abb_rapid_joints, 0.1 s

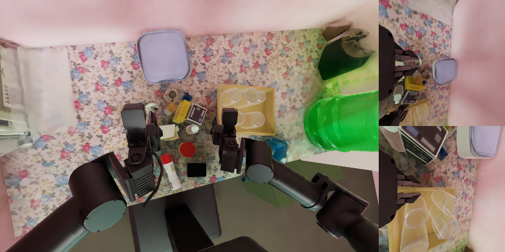R joints 2 -30 44 -107 -63 28 -73, 334 -169 36, 54 -29 -79, -17 -96 23, 20. L joints -15 52 -52 -127 89 22 59, 380 114 176, 62 -20 -76, -10 -98 17, 15. Camera 327 145 782, 1 -24 -97, -18 -96 24
T_ROB_R: MoveAbsJ [2.2,-30.4,44.4,-107.4,-63.3,27.8,-73.1], vmax, fine, tool0;
T_ROB_R: g_MoveTo 19.8;
T_ROB_L: MoveAbsJ [-15.4,51.8,-51.9,-127.5,88.5,22.2,59.1], vmax, fine, tool0;
T_ROB_L: g_MoveTo 14.6;

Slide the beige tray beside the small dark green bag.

T_ROB_R: MoveAbsJ [2.4,-30.6,44.6,-107.1,-62.9,27.5,-72.2], vmax, fine, tool0;
T_ROB_R: g_MoveTo 0.0;
T_ROB_L: g_MoveTo 15.6;
